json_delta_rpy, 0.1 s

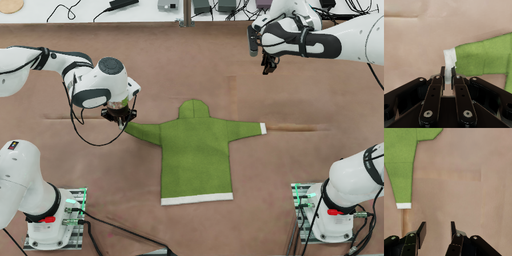R 482 -304 231, -1 0 -100, 100 -2 -1, 43. L 299 277 134, 0 12 -99, 0 -99 -12, 12. Camera -233 20 1125, 45 -2 -89, -3 -100 1

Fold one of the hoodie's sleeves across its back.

{"left": {"position": {"x": -0.3, "y": 0.1, "z": 0.3}, "grip": 0.00}}
